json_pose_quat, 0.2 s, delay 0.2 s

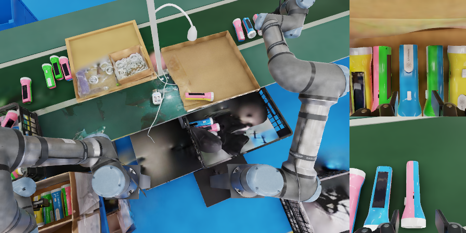R 952 -560 130, 58 2 -82, 12 -99 6, 51. L -113 710 -25, -11 -8 -99, -33 94 -4, 47. Camera -7 39 954, 35 1 -94, -1 -100 -1
{"right": {"position": [0.952, -0.560, 0.130], "rotation": [0.010, 0.951, 0.068, 0.303], "gripper": 0.051}, "left": {"position": [-0.113, 0.710, -0.025], "rotation": [0.063, 0.167, -0.984, 0.029], "gripper": 0.047}}

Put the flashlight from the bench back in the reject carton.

{"right": {"position": [0.952, -0.560, 0.129]}, "left": {"position": [-0.098, 0.690, 0.131], "rotation": [0.063, 0.167, -0.984, 0.027]}}
